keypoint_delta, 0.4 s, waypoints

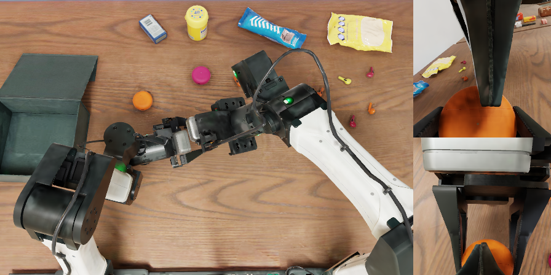R 7 721 253, -63 78 2, -25 -23 94, 0. L 9 760 269, 97 1 24, 23 25 -94, 49. Camera 906, 1 94 33, 100 -1 0

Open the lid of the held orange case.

R511529516487488491487489491 L500500500497498510503503489
